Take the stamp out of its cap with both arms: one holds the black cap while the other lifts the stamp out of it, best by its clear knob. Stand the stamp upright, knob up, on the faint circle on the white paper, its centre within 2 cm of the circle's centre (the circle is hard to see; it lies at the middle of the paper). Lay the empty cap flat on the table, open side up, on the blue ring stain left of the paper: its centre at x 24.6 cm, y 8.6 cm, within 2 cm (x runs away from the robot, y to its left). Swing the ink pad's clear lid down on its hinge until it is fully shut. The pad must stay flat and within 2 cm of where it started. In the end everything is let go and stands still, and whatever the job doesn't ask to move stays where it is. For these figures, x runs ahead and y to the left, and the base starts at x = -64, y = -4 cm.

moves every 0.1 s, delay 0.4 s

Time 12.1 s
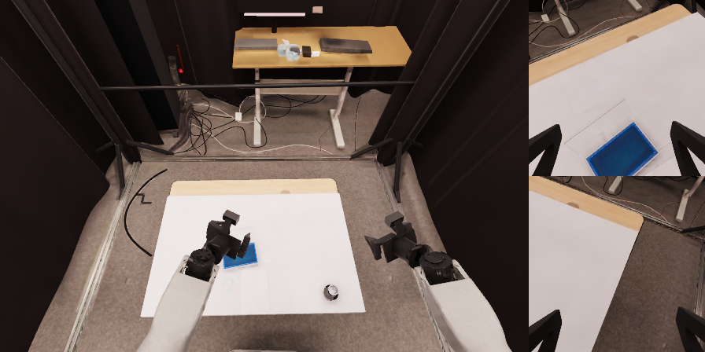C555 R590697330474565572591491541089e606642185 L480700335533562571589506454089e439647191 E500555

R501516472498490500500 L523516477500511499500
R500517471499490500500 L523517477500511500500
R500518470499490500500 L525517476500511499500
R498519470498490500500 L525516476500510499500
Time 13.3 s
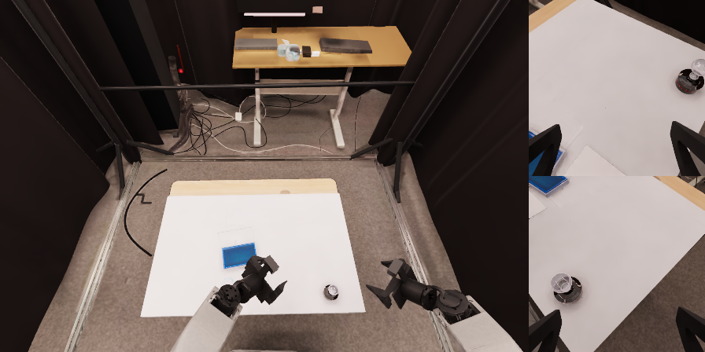C555 R586714301444565552566496575089e622631176 L511718305563559550561501421089e434645187 E500555

R494511496500489501500 L529518490500512498500
R491511498500488501500 L529520492501514498500
R494508501500490500500 L523517498501512499500
R491508505500491500500 L520516505501510499500
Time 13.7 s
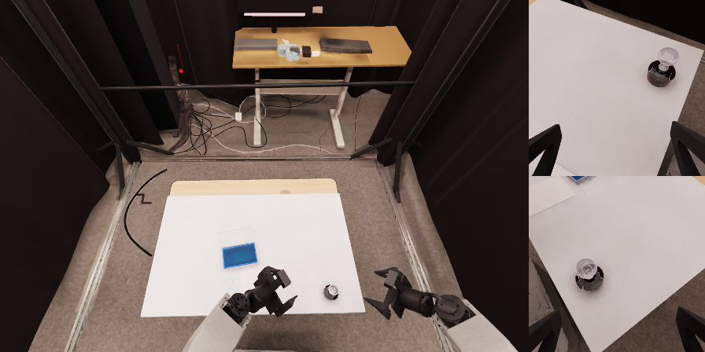C555 R583719295437565542554498584089e625630178 L521725297570558540549501413089e435646190 E500555

R489511506500491501500 L520517506501510498500
R488511506500492501500 L518516507501509499500
R490508507500494500500 L516512506501507499500
R490506505500495500500 L513509505501505499500
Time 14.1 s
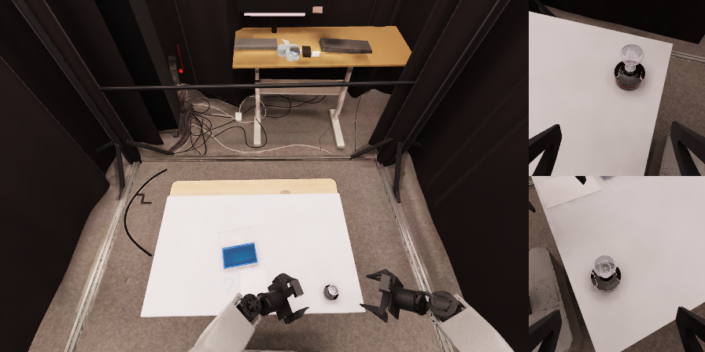C555 R579724293430565531540499591089e625632184 L531733292578557527533500406089e439648198 E500555

R491504504500496501500 L511508504500504499500
R494504503500497501500 L508507502500503500500
R496504502501497500500 L507505502500503500500
R496503502 L507504502
